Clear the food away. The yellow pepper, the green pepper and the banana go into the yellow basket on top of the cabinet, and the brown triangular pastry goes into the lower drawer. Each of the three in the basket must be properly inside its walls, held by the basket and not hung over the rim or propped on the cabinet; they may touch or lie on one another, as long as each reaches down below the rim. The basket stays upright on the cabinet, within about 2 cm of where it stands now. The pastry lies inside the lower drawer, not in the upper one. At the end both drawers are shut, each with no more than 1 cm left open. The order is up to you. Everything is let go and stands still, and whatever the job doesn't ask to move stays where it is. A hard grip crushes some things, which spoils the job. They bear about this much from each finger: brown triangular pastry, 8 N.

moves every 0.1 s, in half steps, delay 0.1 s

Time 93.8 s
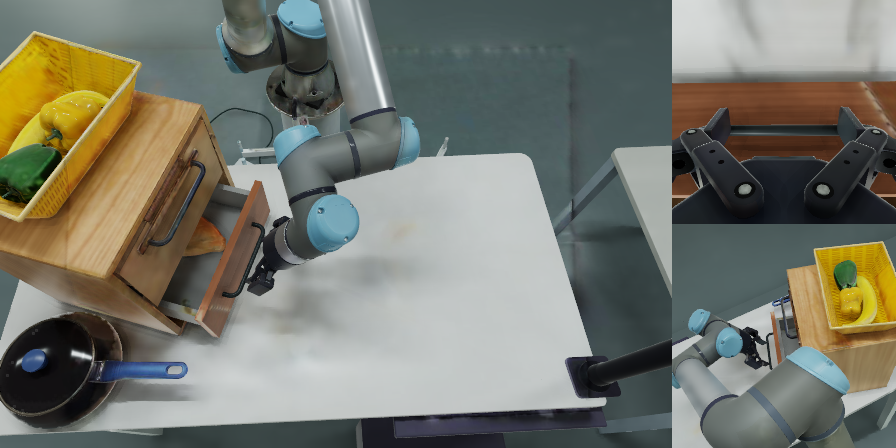C562 R456702340448584515528500596088

R467498510
R467498510
R469498510
R469498510
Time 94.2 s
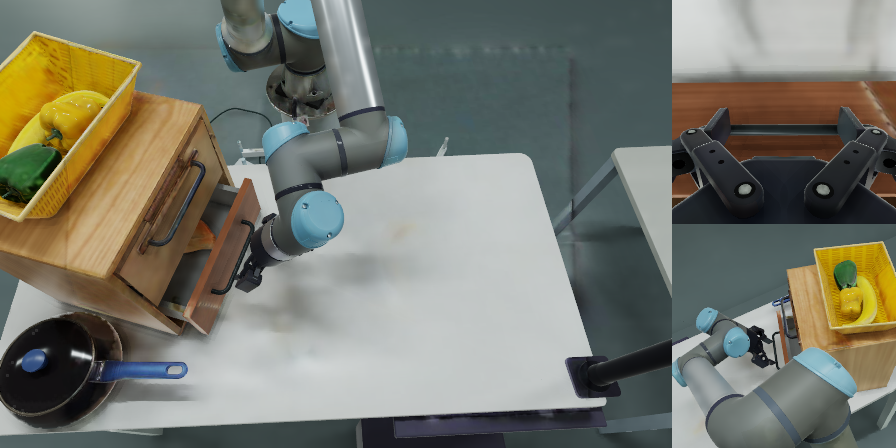C562 R450701341448584515528500596088

R468498509
R467500510
R467500510
R469500510
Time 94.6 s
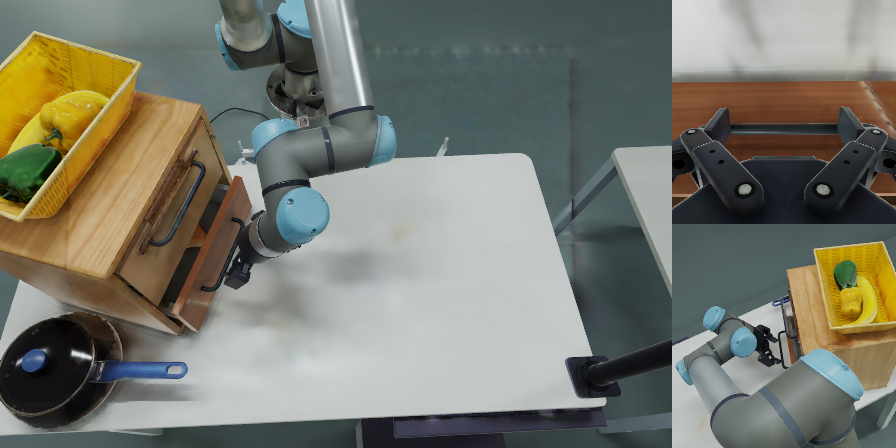C562 R444701343448584515528500596088

R478498507
R481498507
R481498507
R481500507
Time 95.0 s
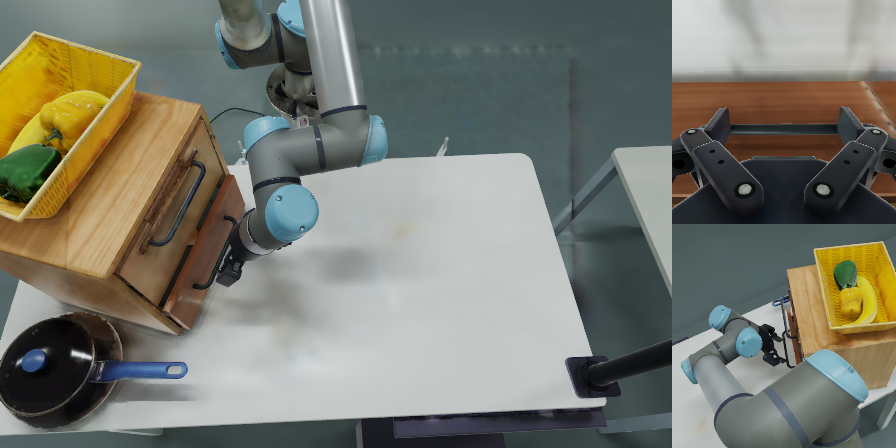C562 R441701344448584515528500596088

R482500505
R482500505
R486498504
R489498503
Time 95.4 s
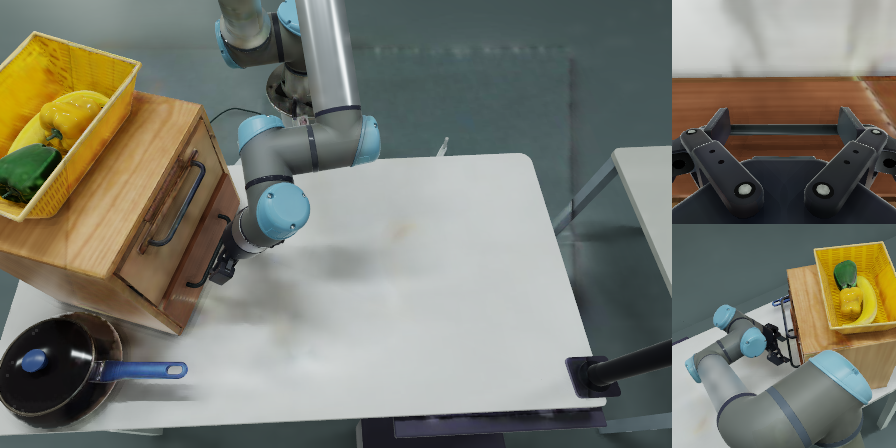C562 R438702345448584515528500596088

R490498505
R485498505
R485498505
R489500503
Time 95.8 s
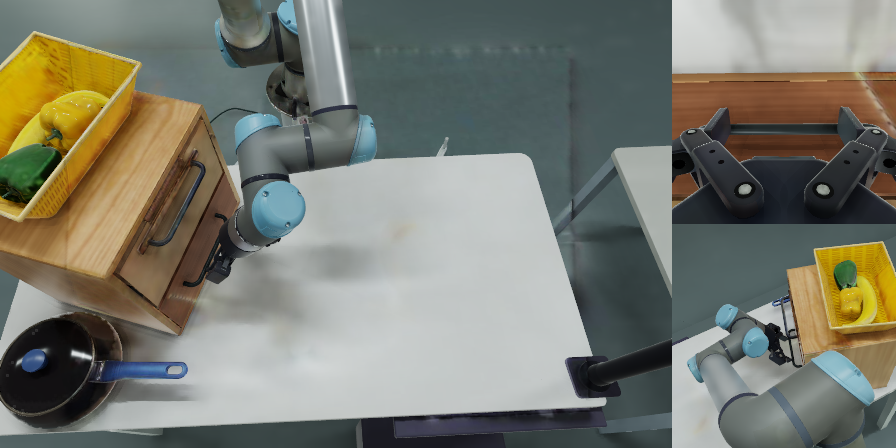C562 R436701345448584515528500596088

R493500502
R495500503
R497498503
R501496501
R504496501
